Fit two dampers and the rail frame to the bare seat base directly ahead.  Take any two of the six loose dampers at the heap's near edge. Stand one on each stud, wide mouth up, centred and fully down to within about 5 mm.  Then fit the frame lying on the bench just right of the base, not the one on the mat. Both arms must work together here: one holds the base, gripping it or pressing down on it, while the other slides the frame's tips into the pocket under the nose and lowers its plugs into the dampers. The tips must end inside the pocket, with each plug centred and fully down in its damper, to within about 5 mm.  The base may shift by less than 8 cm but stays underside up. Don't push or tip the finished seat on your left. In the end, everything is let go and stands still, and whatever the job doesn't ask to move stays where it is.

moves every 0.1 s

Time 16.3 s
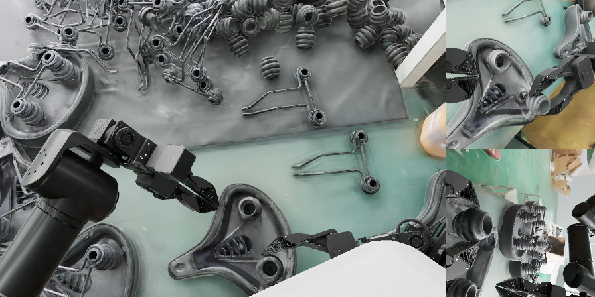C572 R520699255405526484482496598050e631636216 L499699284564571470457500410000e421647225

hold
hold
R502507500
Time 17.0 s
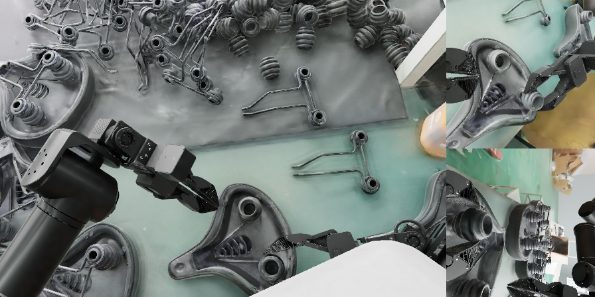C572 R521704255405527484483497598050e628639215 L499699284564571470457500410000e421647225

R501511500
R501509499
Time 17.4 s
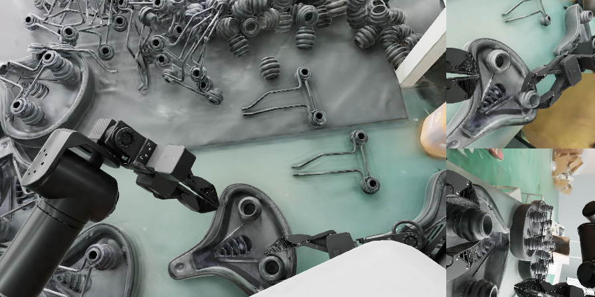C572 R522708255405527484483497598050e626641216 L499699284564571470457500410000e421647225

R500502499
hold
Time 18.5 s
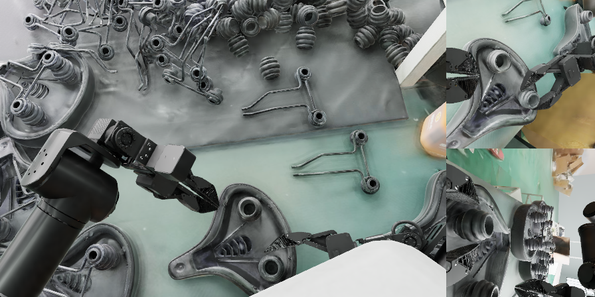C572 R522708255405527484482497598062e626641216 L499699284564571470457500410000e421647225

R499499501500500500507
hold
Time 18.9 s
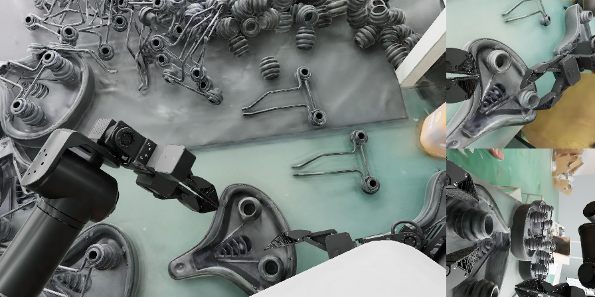C572 R521708255405527484482497598066e626641216 L499699284564571470457500410000e421647225

hold
R508492501 L504507499
R516484502 L509514498
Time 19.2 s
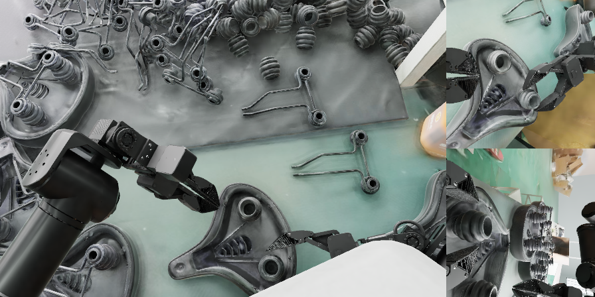C572 R523707255405527484482497598066e628639216 L499700285564571470457501410000e421647225

R528479511501500498508 L508515497
R535477518501501496508 L504513497
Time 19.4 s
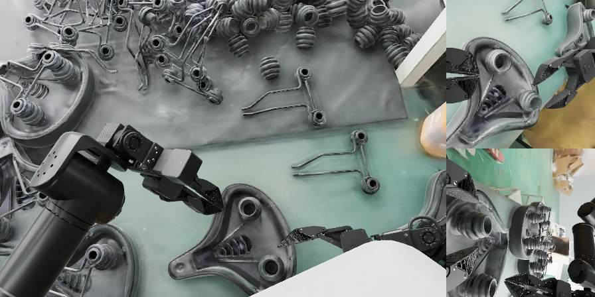C572 R529702257406529484482497598069e632634217 L501703284564571470457501410000e422648226

R541488533502502490506 L500510499e496496504
R542498543502502485500 L500508499e495494505
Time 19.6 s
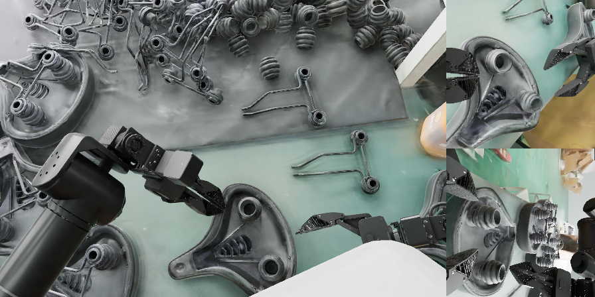C572 R536701262407534485483498599073e636629219 L502704284564571470457501410000e422648226

R542500550502502484500 L498507499
R541500551503501484500e508484516 L499505499
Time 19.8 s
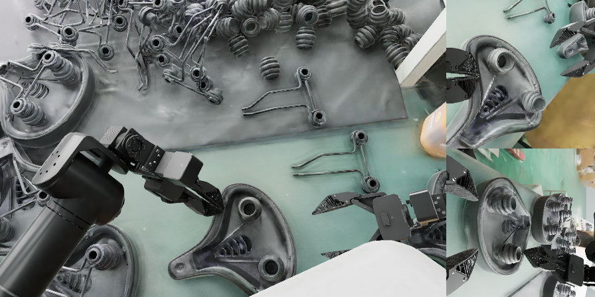C572 R547703274414548486484500599073e639623224 L501706284564571470457500410000e421647227

R540503551503502485500e503492514 L500503500
R540503553503502486500
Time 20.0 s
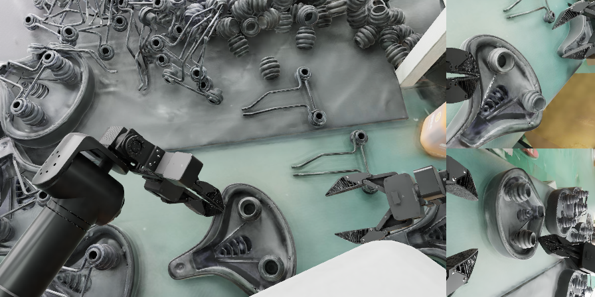C572 R552703281418555487485500599073e640622226 L501706284564571470457501410000e421647227

R542507553503502486500
R541508554503502487500 Le496496503
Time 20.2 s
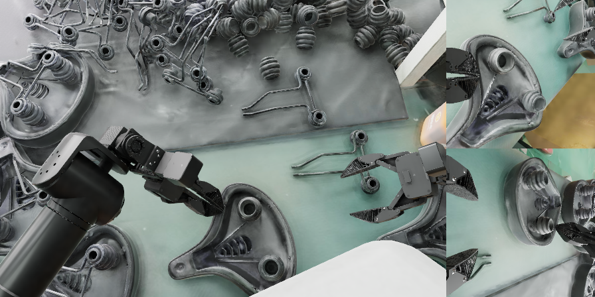C572 R562706291424564489485500599073e639622230 L501706284564571470457501410000e421647227

R539511552502502489500 Le496495504
R538514550502502490500 L498502499
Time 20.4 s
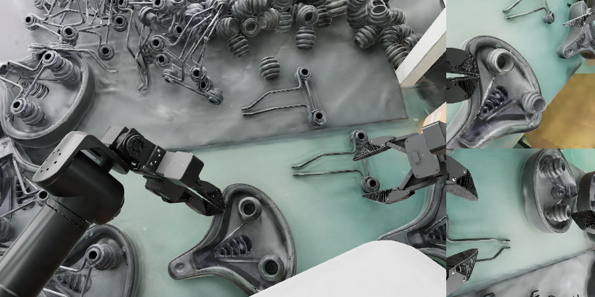C572 R572709303432572490486501599073e636625235 L501706284564571470457501410000e420646228

R529511540502502492500 L498501499
R520506530501502495500 L498501499
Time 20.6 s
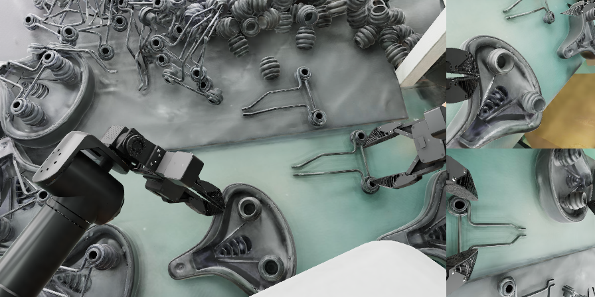C572 R578712310436576492488501599073e633627239 L501706284564571470457501410000e420646228

R508502515 L498501499
R501500506
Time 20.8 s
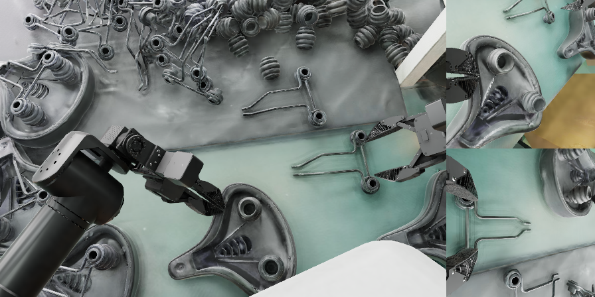C572 R579712313436577492488500599073e632628241 L501706284564571470457501410000e420646228

hold
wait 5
R492510502
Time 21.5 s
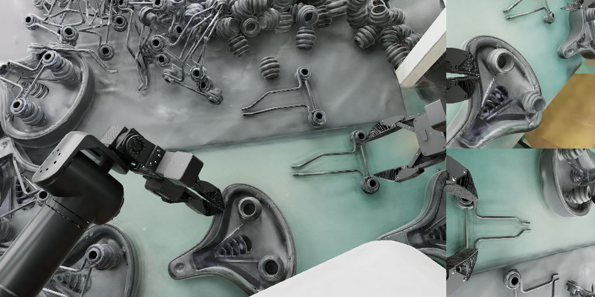C572 R579713313436577492488500599073e631629241 L501706284564571470457501410000e420646228

R483520503
R478524501
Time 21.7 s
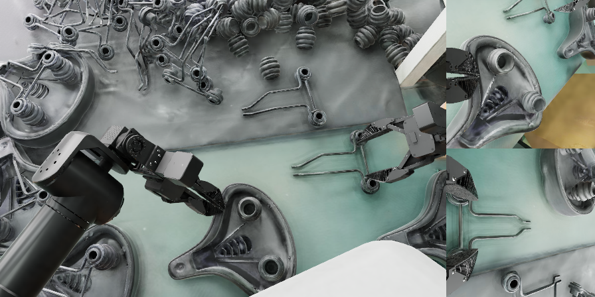C572 R575717313436577492488500599073e629632242 L501706284564571470457501410000e420646228

R480523501500501500500
R486517500
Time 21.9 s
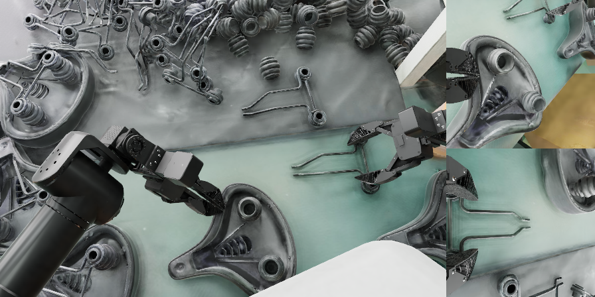C572 R571721314436577493489500599073e626634243 L501706284564571470457501410000e420646228

R490512499
R496506500500500500460
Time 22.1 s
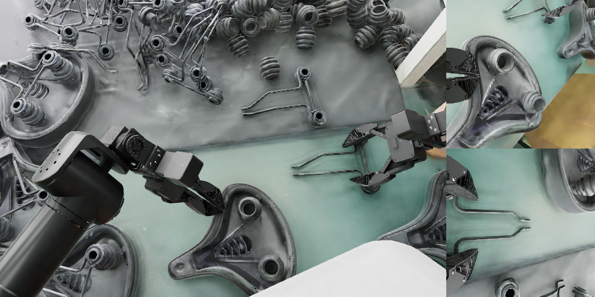C572 R569724313436577493489500599070e625635243 L501706284564571470457501410000e420646228

R499502500500500500460
R501500501500500500460
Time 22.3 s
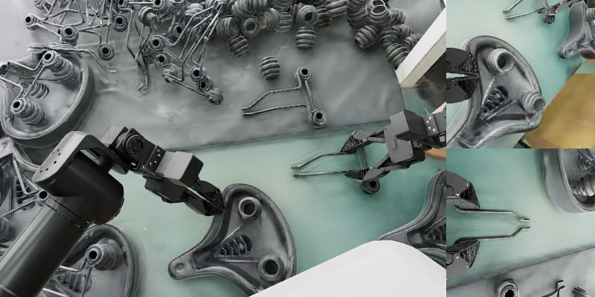C572 R569724313436577493489500599048e625636243 L501706284564571470457501410000e420646228

R501500501500500500460
R500500500500500500460
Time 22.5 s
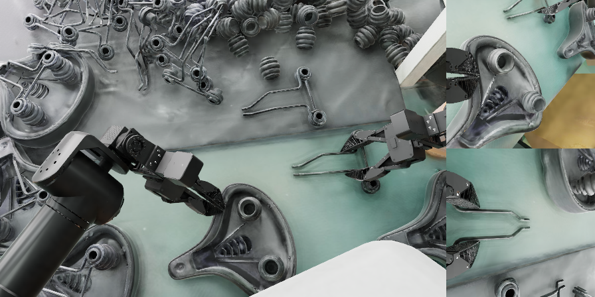C572 R569724314436577493489500599048e625636243 L501706284564571470457501410000e420646228

R500500499500500500460
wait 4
R500486501
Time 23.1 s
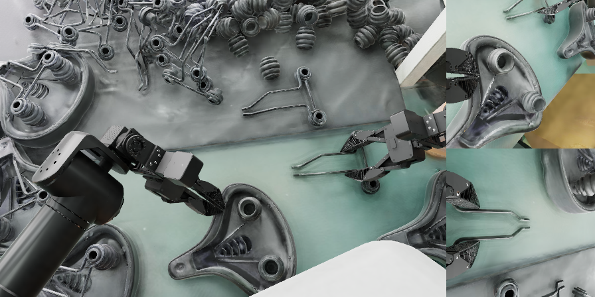C572 R569723313436577492489501599048e625635243 L501706284564571470457501410000e420646228

R500471501 L499502499
R499453502 L499502499
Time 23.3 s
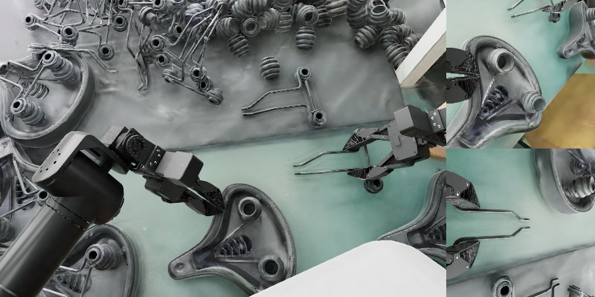C572 R569717313436577492490501599048e629632242 L501706284564571470457501410000e420646228

R499444501 L499502499
R488445491502498498490
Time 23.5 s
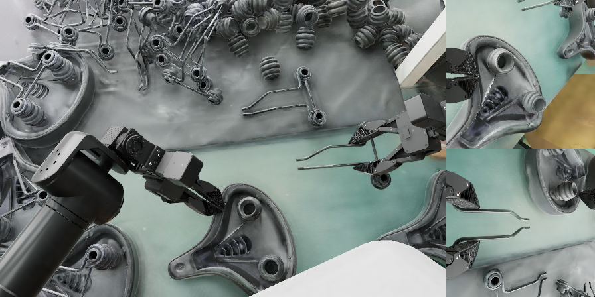C572 R569706313437577493490501599048e633626240 L501706284564571470457501410000e420646228

R478450481502496496490
R462466465502493494490e513483489
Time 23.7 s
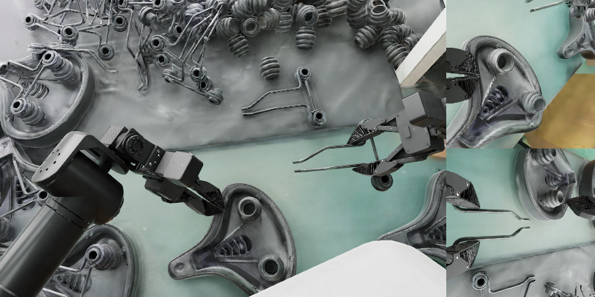C572 R564697308441580492487501599048e637621238 L501706284564571470457501410000e420646228

R455480459503493492490e505494493
R449486453502492493490
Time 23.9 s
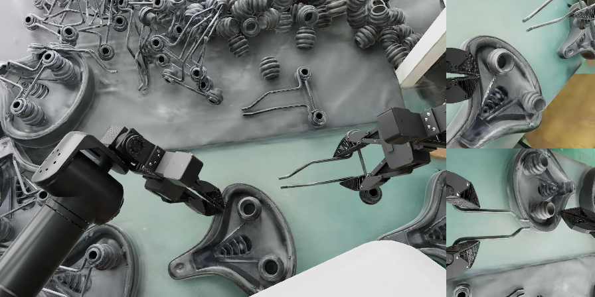C572 R555694299446584491483500599048e638621237 L501706284564571470457501410000e420646228

R450487453502492492490 Le496496503
R448487454502492492490 Le496495504
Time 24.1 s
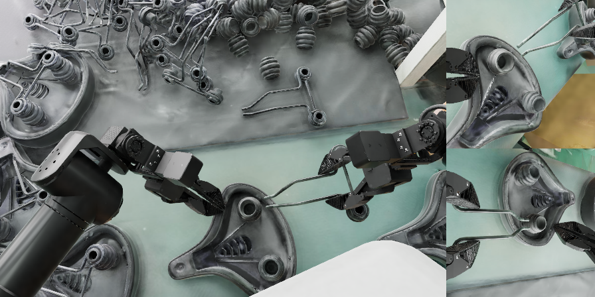C572 R546692290453588490479501598048e636623239 L501706284564571470457501410000e420645228

R444486453502492493490 L499502499
R446490458503493493490
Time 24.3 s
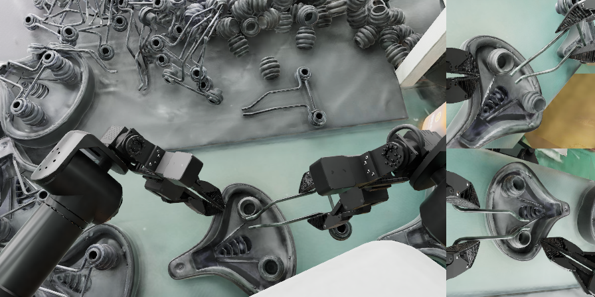C572 R539691283458590489477501597048e632627242 L501706284564571470457501410000e419645228

R447495461503493492490
R450504470502494491490
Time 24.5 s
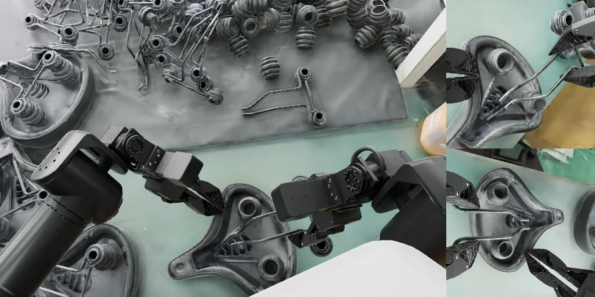C572 R527691274466593490474501596048e620633253 L501706284564571470457501410000e419645228

R452510477503495490490
R466512487503496491490
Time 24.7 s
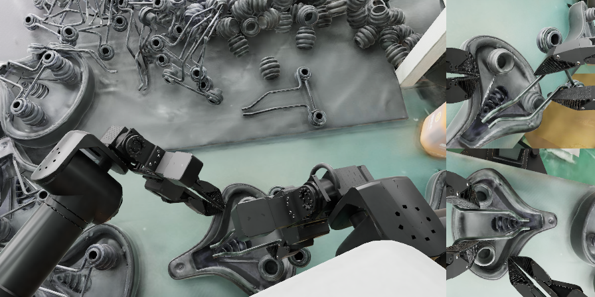C572 R518693270472596491472501596048e607636263 L501706284564571470457501410000e419645228

R476510492502496493490e455519510
R490507498501500496490e476517497
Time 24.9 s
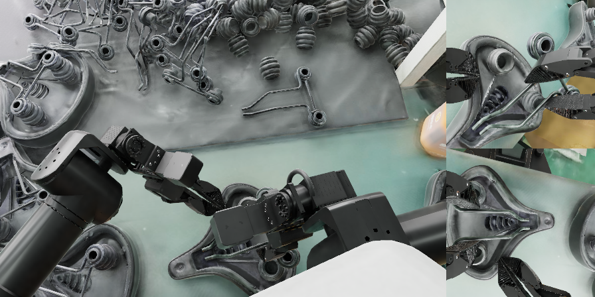C572 R515693270475597493470500595048e601637265 L501706284564571470457501410000e419645228

R495506495e488510496
R499503497
